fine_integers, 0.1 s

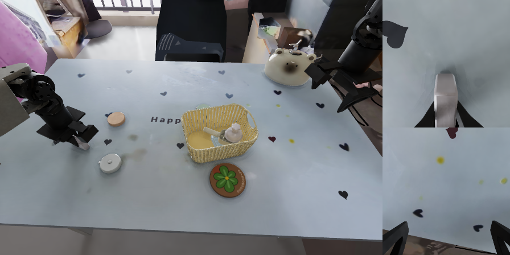R 527 -294 162, 0 0 -100, 96 28 0, 89. L 484 404 22, 0 0 -100, -91 41 0, 17. Base. Head 0 51. Camera 159 62 492, 63 0 -78, 0 -100 0
52719,-29402,16205,-18807,-25146,-47,8910,48378,40402,2154,17060,-26366,-33,1727,0,0,0,0,8933

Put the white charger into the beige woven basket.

52719,-29403,16205,-18827,-25123,-71,8910,48436,40358,2146,17060,-26366,-33,0,0,0,-7,0,8928
